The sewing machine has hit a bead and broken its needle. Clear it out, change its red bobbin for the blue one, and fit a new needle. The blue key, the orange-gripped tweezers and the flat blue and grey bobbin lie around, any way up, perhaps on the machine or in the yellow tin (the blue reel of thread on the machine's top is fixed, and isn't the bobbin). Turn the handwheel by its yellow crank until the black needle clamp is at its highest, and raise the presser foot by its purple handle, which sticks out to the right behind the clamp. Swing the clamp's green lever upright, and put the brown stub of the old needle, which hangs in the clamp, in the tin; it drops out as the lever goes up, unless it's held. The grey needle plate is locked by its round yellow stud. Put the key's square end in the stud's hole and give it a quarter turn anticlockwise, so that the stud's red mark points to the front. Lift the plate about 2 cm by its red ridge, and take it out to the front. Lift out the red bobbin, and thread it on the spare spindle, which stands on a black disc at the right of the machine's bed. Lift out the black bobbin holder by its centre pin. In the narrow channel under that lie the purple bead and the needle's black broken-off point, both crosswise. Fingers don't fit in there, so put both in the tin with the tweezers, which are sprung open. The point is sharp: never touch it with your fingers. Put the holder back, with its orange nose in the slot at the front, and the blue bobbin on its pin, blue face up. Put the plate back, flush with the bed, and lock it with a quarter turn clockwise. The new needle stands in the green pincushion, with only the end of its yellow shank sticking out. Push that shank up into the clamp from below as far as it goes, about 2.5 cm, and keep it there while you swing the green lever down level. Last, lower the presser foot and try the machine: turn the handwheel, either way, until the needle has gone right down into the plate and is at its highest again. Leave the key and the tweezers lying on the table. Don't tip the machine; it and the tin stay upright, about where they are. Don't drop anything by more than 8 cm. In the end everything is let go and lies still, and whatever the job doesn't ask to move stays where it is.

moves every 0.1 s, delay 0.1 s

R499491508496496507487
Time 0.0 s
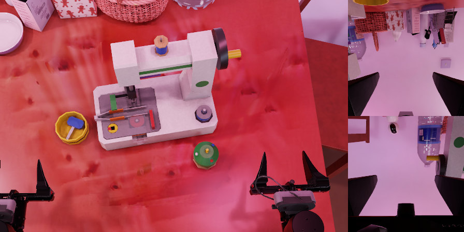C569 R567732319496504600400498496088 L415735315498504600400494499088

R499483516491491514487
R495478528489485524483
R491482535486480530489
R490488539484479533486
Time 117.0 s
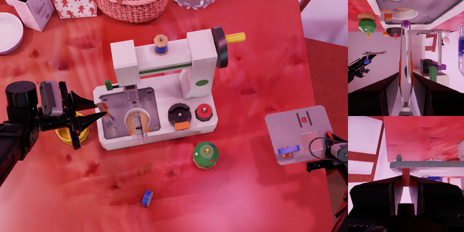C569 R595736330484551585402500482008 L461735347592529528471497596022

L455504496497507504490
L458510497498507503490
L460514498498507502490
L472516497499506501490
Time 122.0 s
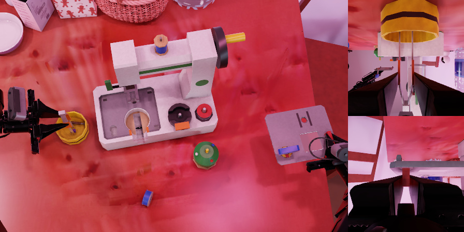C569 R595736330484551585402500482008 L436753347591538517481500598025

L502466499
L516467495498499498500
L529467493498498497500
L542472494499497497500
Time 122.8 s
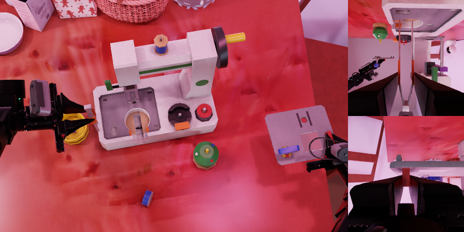C569 R595736330484551585402500482008 L458735343591536520478501598025

L550494505501494497500
L543501510502495497500
L537507514502495497500
L521512515501496498500
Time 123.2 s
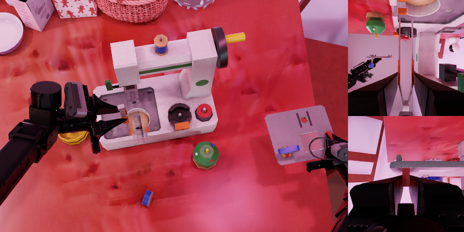C569 R595736330484551585402500482008 L477736344591535524474501596025

L509513513501498498500
L501512510
L500513507
L500512506
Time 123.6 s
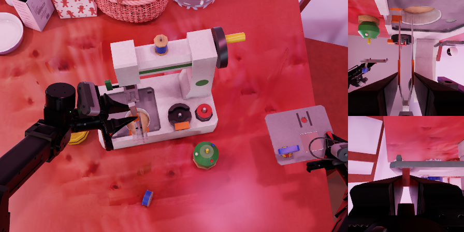C569 R595736330484551585402500482008 L481742347590534526471503596025

L499512505
L499506504
L500499503
L500496503
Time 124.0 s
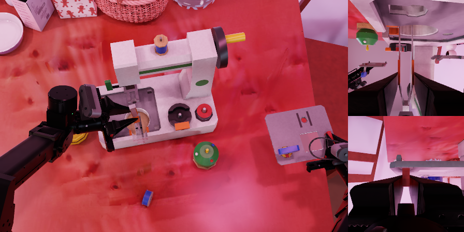C569 R595736330484551585402500482008 L481747348590534526471503596025

L500497502
L500497502
L500497502
L500497502
L500497502
L500497501
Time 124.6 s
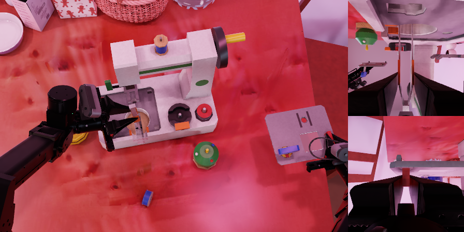C569 R595736330484551585402500482008 L481747348590533527471502596025

L500497501
hold
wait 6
L500505500
L499509501
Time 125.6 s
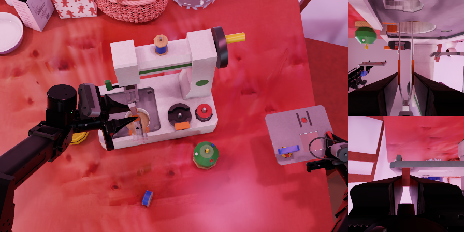C569 R595736330484551585402500482008 L481746349591533527471501596025

L499512501
L499513501
L499512500
L499510500501500499500
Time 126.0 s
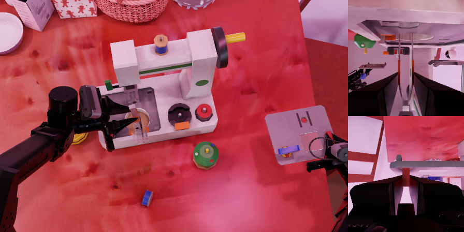C569 R595736330484551585402500482008 L480750349591533527471501596025

L500508500
L500507500
L500507500
L500508500
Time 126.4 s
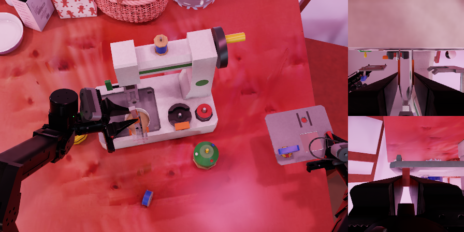C569 R595736330484551585402500482008 L480753350591531527472500596025

L500506499
L499503499
hold
hold
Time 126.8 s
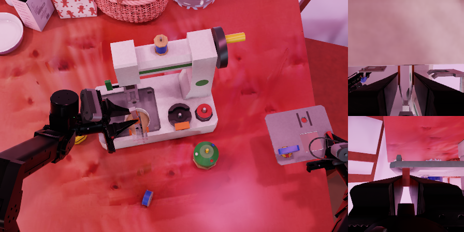C569 R595736330484551585402500482008 L480754350591531527472500596025

L500502499
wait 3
L500501499499499500492
L500501499499499500492
L500500500500500501486
L500500500500500501487
L500500500500500501492
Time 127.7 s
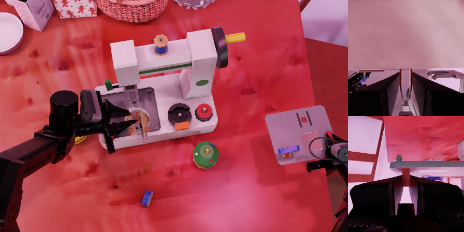C569 R595736330484551585402500482008 L480755349591531527471501596021

L500500500500500500492
L500500500500499500492
hold
hold
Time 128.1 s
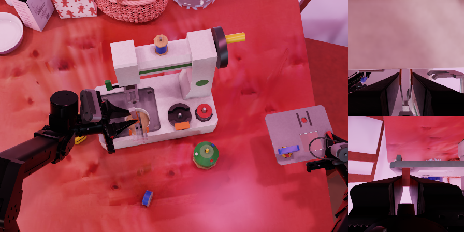C569 R595736330484551585402500482008 L480755349591531527471500596021

hold
hold
L501494500
L501489499
L500483498
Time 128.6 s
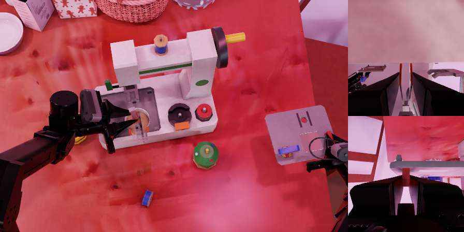C569 R595736330484551585402500482008 L480754349591531528471500596021

L500480498
L500475498
L501473497
L496472494
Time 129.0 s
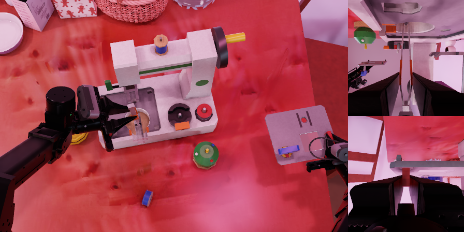C569 R595736330484551585402500482008 L480745348591531528471499596021

L491472491
L474480492498502501490
L461487493498503502490
L453495495498504502490
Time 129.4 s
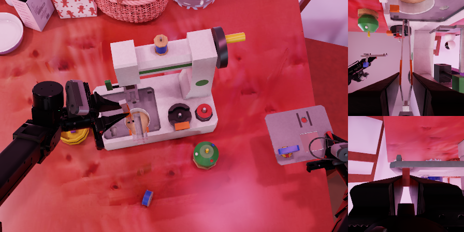C569 R595736330484551585402500482008 L474735346591532528471500596021

L454497496499505501490
L454499497500506501490
L455502497499506501490
L455505497499506501490
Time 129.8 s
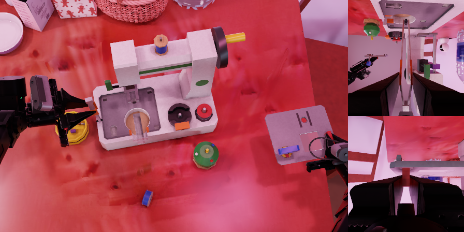C569 R595736330484551585402500482008 L455734347590535525473500596021

L456507497499506500490
L459511497499506500490
L462514497500506499490
L473515496500504499490
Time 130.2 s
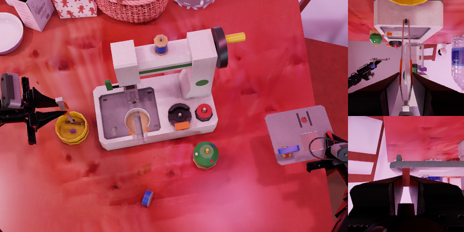C569 R595736330484551585402500482008 L437738348591537520478501598021

L483516495500503499490
L494508497
L498502497
L500498498
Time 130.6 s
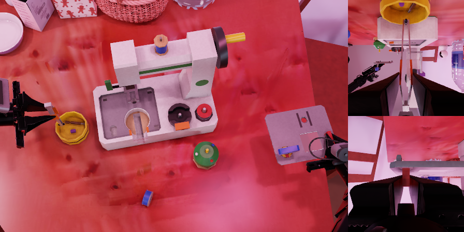C569 R595736330484551585402500482008 L430743348591537518481499598021

L500498498
L500499498
L500499498
L500499498
L500499498
L500499498
L500499498
L500499498
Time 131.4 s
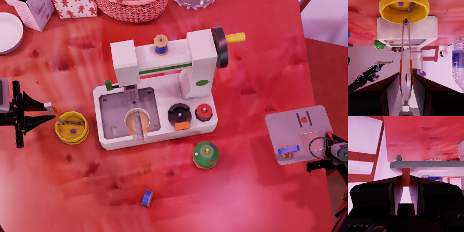C569 R595736330484551585402500482008 L430743348591537518481499598021

hold
hold
hold
hold
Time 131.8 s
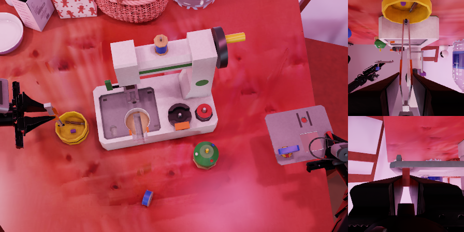C569 R595736330484551585402500482008 L430743347591537517481500598021

hold
L501508500
L501516500
L500522501
L500522502
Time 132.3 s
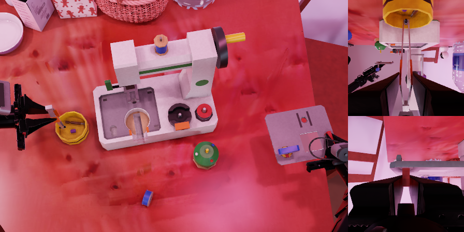C569 R595736330484551585402500482008 L431747347592536517481501598021

L500517501
L500513501
L500509501
L501509501
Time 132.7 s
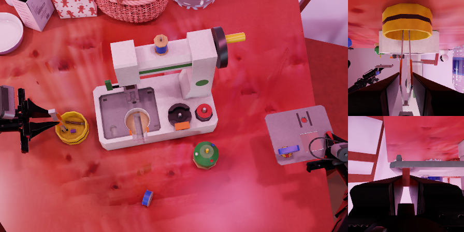C569 R595736330484551585402500482008 L430753347592536517481501598021

L501505500
L501502500
L501501500500500500514
hold
